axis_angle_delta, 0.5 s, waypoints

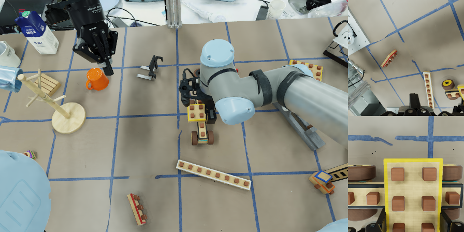R 519 -109 78, -2 0 -100, 100 1 -2, 64. L 519 162 347, -55 -16 -82, 77 -47 -43, 0. Camera 177 -20 802, 42 4 -91, -2 -100 -5

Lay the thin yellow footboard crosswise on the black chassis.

right position: 0.0 0.0 -0.8; gripper: 2.4
left position: 0.0 0.0 0.0; gripper: 0.0
